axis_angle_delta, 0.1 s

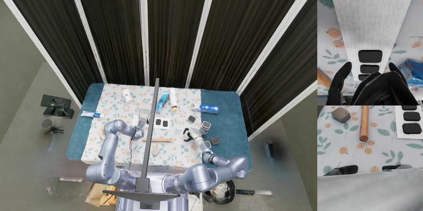R 372 -208 48, -7 76 -64, 100 6 -4, 44, tips -14 90 125, -25 127 141, -30 80 93, -38 85 71, -52 85 59. L 500 78 46, 0 -50 -87, 100 1 0, 65, tips 26 82 128, 41 137 138, 34 78 80, 43 82 63, 56 84 49. Camera -140 -34 1329, 52 3 -86, 7 -100 1

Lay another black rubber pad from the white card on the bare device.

right gripper: 4.2; thumb: 0.0 0.0 0.0; index: 0.0 0.0 0.0; ring: 0.0 0.0 0.0
left position: 0.0 -1.0 -1.0; rotation: 0.18 -0.55 0.82 0.1; gripper: 7.0; thumb: 0.0 0.0 0.0; index: 0.0 0.0 0.0
